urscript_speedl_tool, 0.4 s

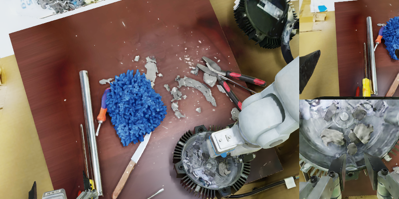R 201 1132 207, -5 100 -1, -32 0 95, 28. L -191 985 126, -19 57 80, 97 1 22, 101. Camera 1194, 0 96 29, 100 0 0

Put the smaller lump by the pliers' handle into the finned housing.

speedl(in_tool([-0.153, 0.106, -0.020, 0.03, -0.03, -0.72]), a=5) # right
rq_move(181) # right
speedl(in_tool([0.000, 0.000, 0.000, 0.00, 0.00, 0.00]), a=5) # left
rq_move(0) # left
